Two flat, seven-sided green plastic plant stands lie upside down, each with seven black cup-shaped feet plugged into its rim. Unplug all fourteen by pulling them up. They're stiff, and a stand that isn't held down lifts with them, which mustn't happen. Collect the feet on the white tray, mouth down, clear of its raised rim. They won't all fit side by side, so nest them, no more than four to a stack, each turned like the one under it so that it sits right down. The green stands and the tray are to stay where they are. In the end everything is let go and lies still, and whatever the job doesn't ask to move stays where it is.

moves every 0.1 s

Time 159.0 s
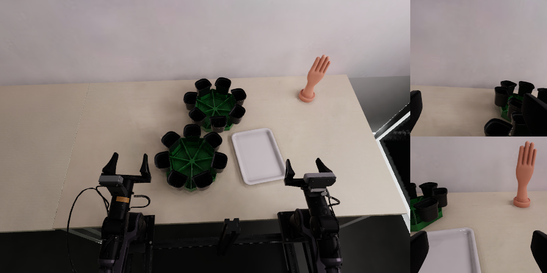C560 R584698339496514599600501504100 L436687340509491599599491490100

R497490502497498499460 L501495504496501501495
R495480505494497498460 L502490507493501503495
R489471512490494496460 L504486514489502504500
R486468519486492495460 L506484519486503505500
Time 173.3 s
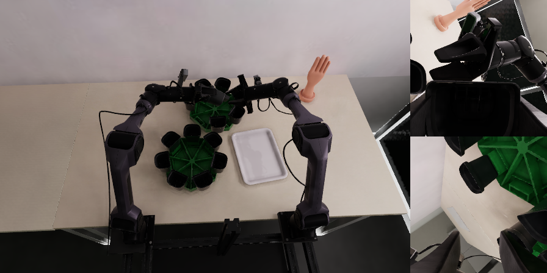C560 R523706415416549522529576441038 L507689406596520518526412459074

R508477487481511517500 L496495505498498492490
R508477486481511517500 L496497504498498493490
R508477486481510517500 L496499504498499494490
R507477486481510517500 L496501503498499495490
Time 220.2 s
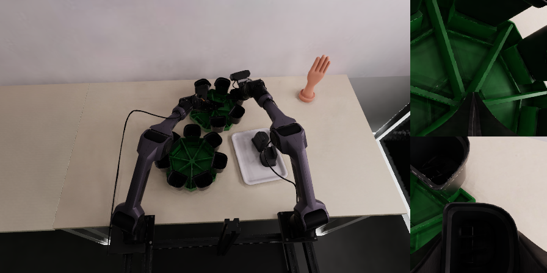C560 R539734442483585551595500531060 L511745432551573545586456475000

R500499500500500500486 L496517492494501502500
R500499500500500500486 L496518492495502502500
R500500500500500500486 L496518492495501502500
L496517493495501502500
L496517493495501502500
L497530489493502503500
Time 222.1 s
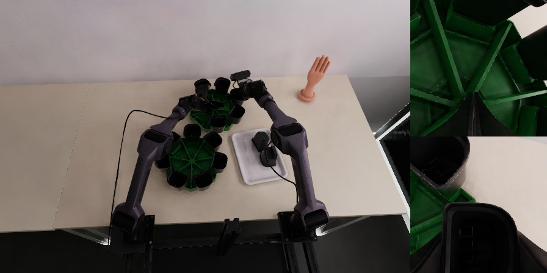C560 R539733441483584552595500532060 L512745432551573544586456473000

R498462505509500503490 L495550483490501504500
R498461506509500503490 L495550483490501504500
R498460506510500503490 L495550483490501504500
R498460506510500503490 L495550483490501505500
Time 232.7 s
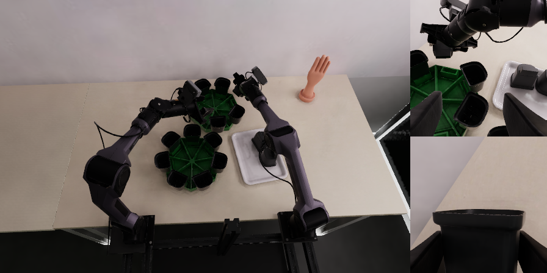C560 R546733453503575566562551440068 L502688393573549547553503415062

R501494500
R501496500
R501498500
hold
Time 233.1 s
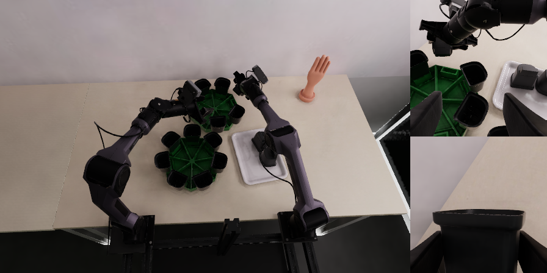C560 R547731453503575567561551440068 L502688393573549547553503415062

hold
R500502500
hold
R500493499 L499499500
R499483498 L499497500
R496471492498500503490 L498496499501500500500
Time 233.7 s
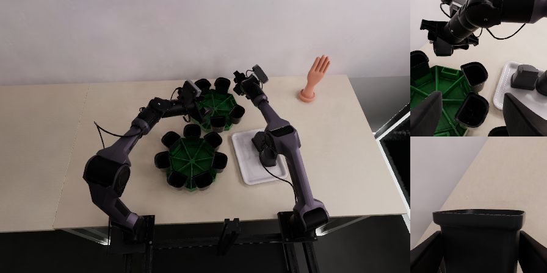C560 R547729452503576566561550439068 L501688393573549548553503415062

R492460488497499506490 L498495499
R490457486496498507490 L497496499
R484463480494497510490 L498497499
R479471473491497512490 L499498500501500501500
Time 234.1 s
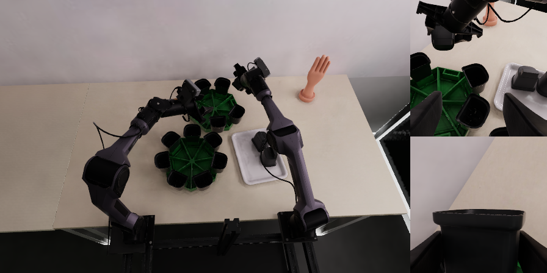C560 R543716448495578562558553438068 L501686393573548548553503416062

R479480474490497512490
R475489471488497513490
R471494468487496515490 L501501499
R476496474490497512490
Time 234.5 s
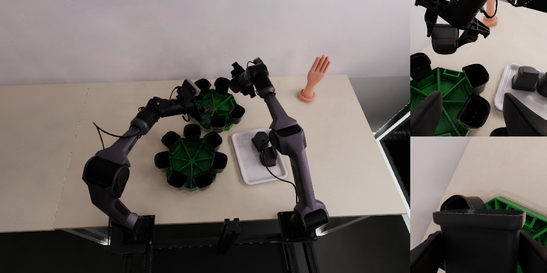C560 R536711439481584551551553432068 L501686393573548548553504416062

R474498472489498513490
R472501469487498515490
R476502474489499512490
R474502471488500513490
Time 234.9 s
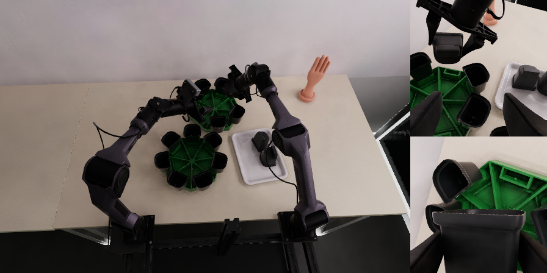C560 R529711431469586541545552427068 L501686393573549548553504415062

R473503467486501515490
R478502474489501512490
R476501472488502514490 L501500500
R474500468486503515490
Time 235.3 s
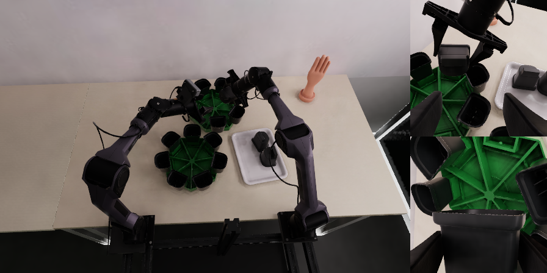C560 R524711421458586530537547420068 L501686393573549548553504415062

R471497462483504518490
R471495461483505518490
R477496473488504513490
R479494476490503511490
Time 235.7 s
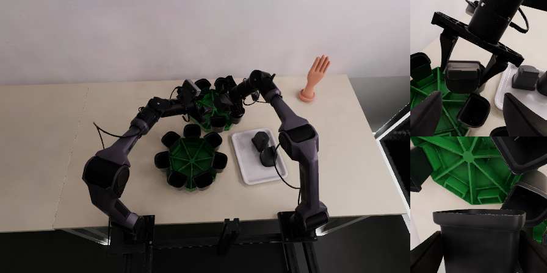C560 R517710410445582519527538411068 L501686393573549548553504415062

R482493478490503511490
R483493478490503510490
R484493481491503509490
R486494483493502508490
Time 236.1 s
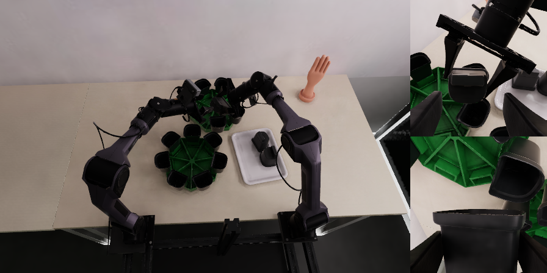C560 R514708405438577513521533408068 L501686393573549548553504415062

R488494486494501506490
R489495488495501505490
R490495490496500505490
R490496489495500504490
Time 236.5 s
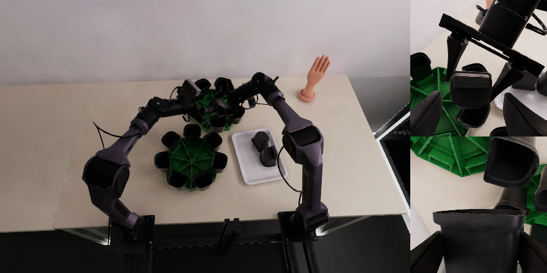C560 R512706402435575512518531407068 L501686393573549548553504415062

R490496489495500504490
R491496489495500504490
R492498490496500503490
R493500492497500502490
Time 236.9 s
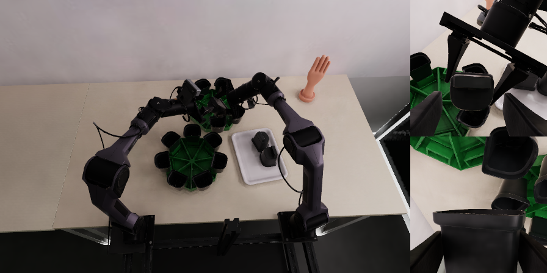C560 R511704401432573511517530406068 L501686393573549548553504415062

R494501493497500501490
R494501494
R494501495
R494501495
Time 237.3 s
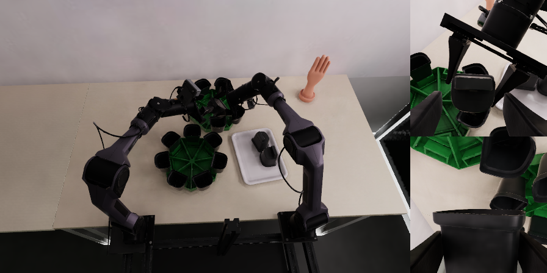C560 R510704400432573510517529406068 L501686393573549548553504415062

R495500496
R497501498
hold
hold
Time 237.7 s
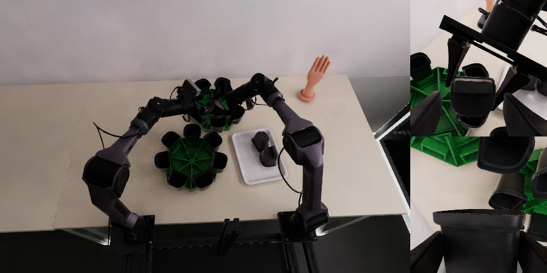C560 R509704399431572509517528405068 L501686393573549548553504415062

hold
L505500504501500499500
L509499508502500499500
L514503511
L516506512
L515509511
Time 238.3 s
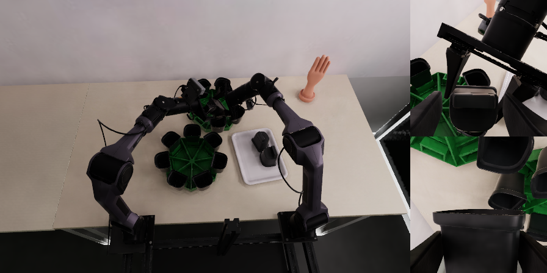C560 R509704399431572509517528405068 L505687396573548549553506415062

L514509510
L510507508501500500495
L507504506501500500495
L503502504500500499468
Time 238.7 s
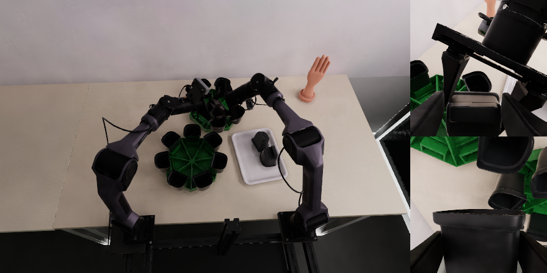C560 R509704399431572509517528405068 L509689398573548549553506415051

L501501502500500499470
L501501501500500499484
L500501502500499500491
L499502502500499500491
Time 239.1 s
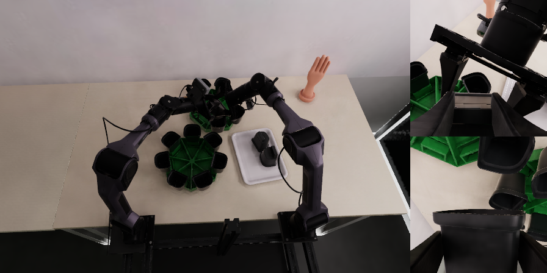C560 R509704400431572509516528405068 L509689398573547549552506415037

L499501502500499499491
L499501502
hold
R500500498500499500532
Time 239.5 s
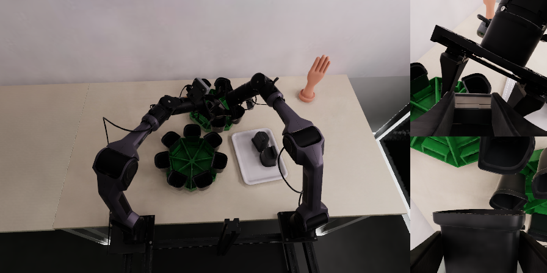C560 R510704400431572510516528405072 L509689398574547549552506415037

R499500498500499500532
R499500499500499500523
R500500500500500500505 L500502498
L500502498
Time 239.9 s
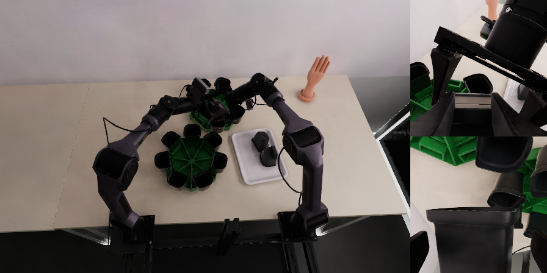C560 R509704399431572508517527405099 L509689399573546550553506416037

hold
hold
R509502503 L497495494499501501490
R516503504 L493490491
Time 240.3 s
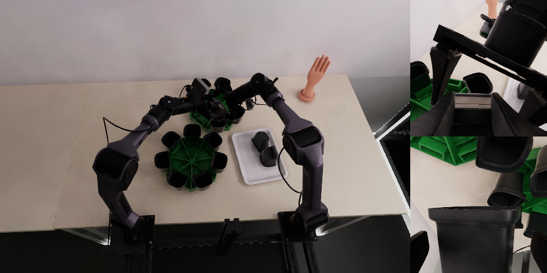C560 R509704399431572508517527405099 L509690399573547550553506416037

R525506509504498498500 L491478483497502502490
R532508513508496496500 L490468478496504503490
R526506511508496496500 L492471481497503502490
R524506513512493493500 L505479481494504505490
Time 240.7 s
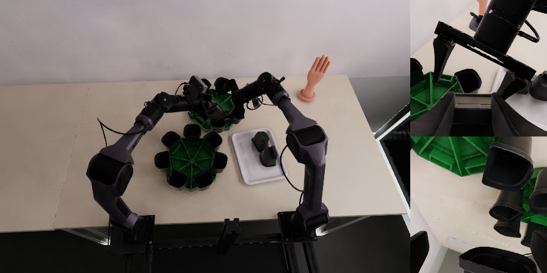C560 R516706402432573511521533408099 L507683392574551544550503413037

R523507515515491491500 L516488481491505508490
R523507517517490490500 L528500480489505511490
R524506519518490489500 L535511479488505512490
R520505517515493491500 L529515485490503510490
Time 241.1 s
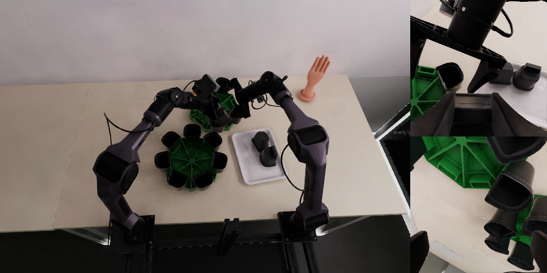C560 R521707405436576513533543416099 L514681387571561535545498411037

R519505518514493491460 L528517487492502510490
R520505519515492491460 L530517487493502510490
R519504518514493492460 L528515488495501508490
R520504519514493491460 L529516486496501508490
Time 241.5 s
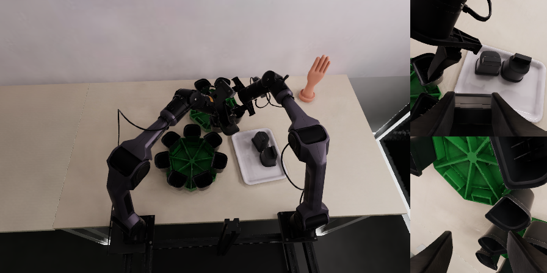C560 R526709409441579519546551427044 L524689381564572526543494410037

R521503520515492490460 L530517486497501508490
R519503517513493491464 L525513488498501507490
R520502518514492490480 L526514486498501507490
R521502519515491489500 L527515485498501507490
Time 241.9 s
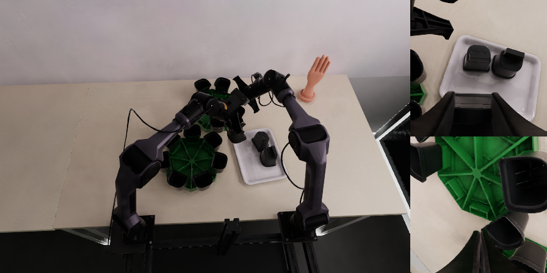C560 R530709413446581523557556439000 L533695376558578521542493409037

R519502517513493490500 L522512488499501505490
R521502518514492489500 L523514485500501505490
R522501519515491488500 L525515484500501506490
R519501517513493490500 L520510488501501504490
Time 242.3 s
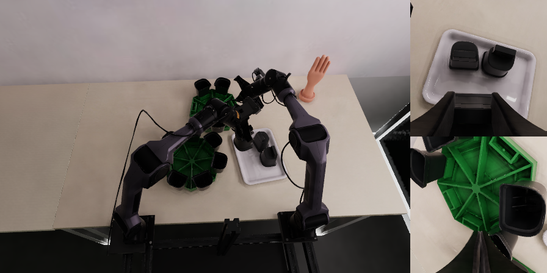C560 R534710417451583528568556453000 L541701371554582518540494409037

R520500518513492489500 L521512486501501504490
R522500520515491488500 L523514484501501504490
R525500521516488486500 L526517481502502505490
R527499522517488484500 L527520479502502505490
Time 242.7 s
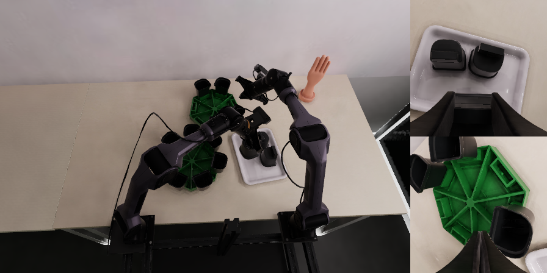C560 R539711421456584533579553469000 L549708364550585516539495408037

R528499522517487483500 L524520481502502504490
R528498522517487483500 L522519483502501504490
R527497522516487483500 L519517487503501502490
R528497522516487483500 L517515490504500501490
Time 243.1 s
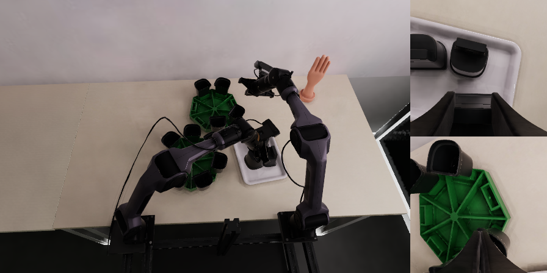C560 R545711426464584540590543490000 L555716357545588514537496407037

R528496521515487482500 L513512494504500500490
R527496520515488483500 L509511497
R521496516511491487500 L506508499
R519496514510493489500 L504505501
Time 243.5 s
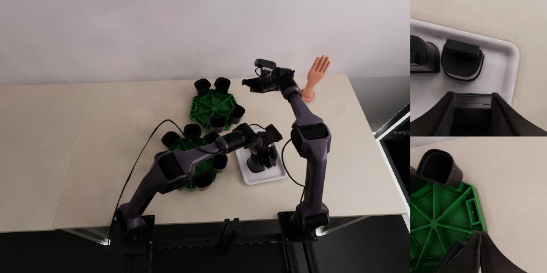C560 R551710431470584546595530507000 L557720356545588515537497407037

R518496513509493489500 L503502501
R518496513509494489500 L503501501
R517496512508494490500 L503502501
R514496510506497493500 L503501501
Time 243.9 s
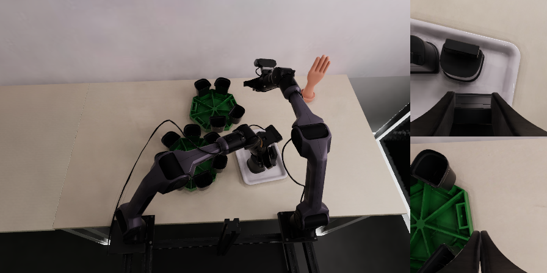C560 R554710432474584548597521515000 L557721356545588515537497407037

R514496510506497493500 L503500501
R515496511506497493500 L502500501
R516496511507496492500 L502499501
R515495510506497493500 L502499501
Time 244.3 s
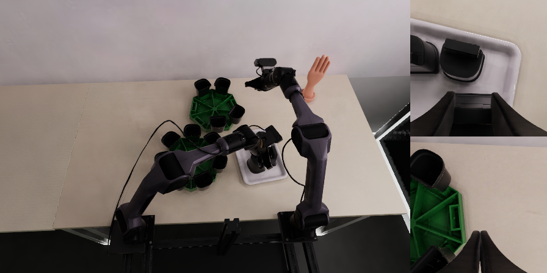C560 R556710434476583550597515520000 L558721356545588516537498407037

R512496509505498495500 L502499501
R509496507504499496500
R508497506504500497500
R508497506503500498500
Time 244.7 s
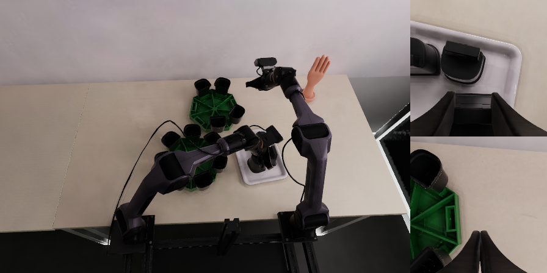C560 R557710435477583551597513522000 L558721356545587517537499407037

R508497506503500498500
R507497504
R504498503
R502498502
